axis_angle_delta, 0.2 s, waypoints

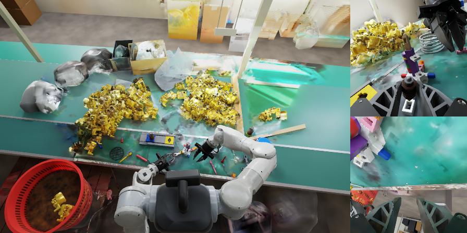R 324 -123 87, -34 59 -74, -59 -74 -32, 26. L 357 28 90, 58 -77 -28, -81 -52 -26, 18. Camera -119 31 1310, 54 -2 -84, -5 -100 -1

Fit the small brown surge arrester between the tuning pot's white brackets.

right position: 0.0 0.0 0.0; gripper: 2.5
left position: 0.4 -4.8 0.0; rotation: -0.98 -0.22 0.00 7.4; gripper: 0.0
